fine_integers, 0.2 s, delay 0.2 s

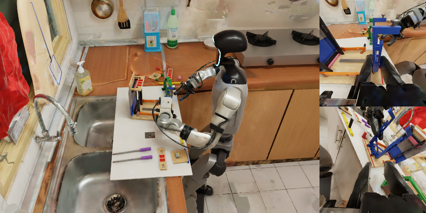R 227 -91 54, 58 77 -28, 73 -33 60, 28. L 273 30 76, 4 -96 -27, -100 -4 -1, 15. Camera 143 1033 919, 12 -76 -64, -99 -16 0
22713,-9140,5384,-16759,-17189,-17871,2792,27252,3023,7563,14397,-13883,10999,1503

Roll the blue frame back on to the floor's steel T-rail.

22710,-9147,5377,-16764,-17190,-17867,2840,28007,3014,7630,14364,-13894,10937,0
